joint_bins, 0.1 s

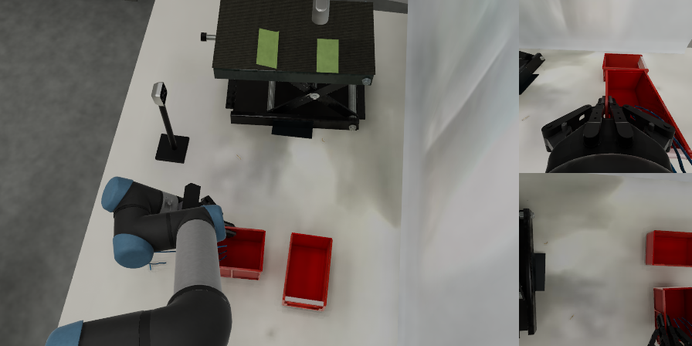R joints -162 -53 99 -118 -140 112, 563 129 106, 6 -79 -61, -100 -8 1, 6. Camera 146 -7 1312, 43 6 -90, 14 -99 0

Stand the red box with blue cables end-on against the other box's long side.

128 129 128 131 128 134 1
